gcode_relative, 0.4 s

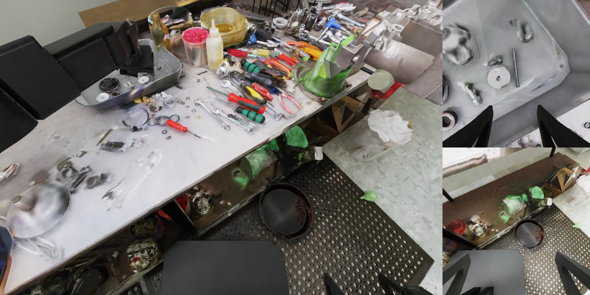R 180 -224 75, 77 -1 -64, -1 -100 0, 99. L 740 269 66, 35 0 -94, 6 -100 2, 51. Base. Camera 216 25 504, 49 -1 -87, 0 -100 1

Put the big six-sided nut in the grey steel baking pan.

T1 G91 G1 X0.0 Y0.0 Z0.0 A0.0 B0.0 C0.0 S99.1
T2 G91 G1 X-55.1 Y-51.0 Z16.2 A0.6 B7.0 C-27.0 S52.3
M100 (base) 0.0 0.0 0.1
